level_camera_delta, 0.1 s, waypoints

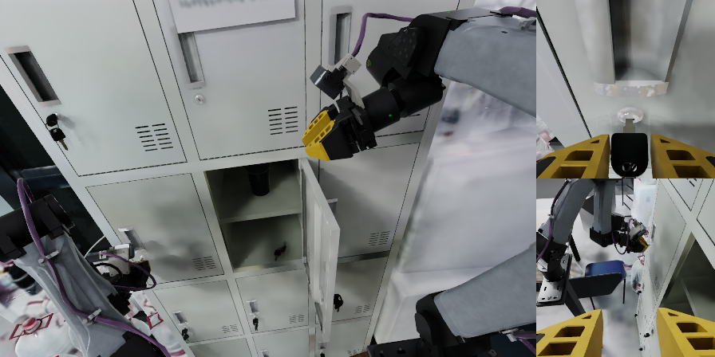R 53 180 362, -91 41 0, -1 -2 100, 30. L -449 579 456, -7 37 93, 100 -2 8, 21. Camera 727, -6 56 83, 100 10 0

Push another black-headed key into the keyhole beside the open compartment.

R500500501499500500499 L498486516506505504479
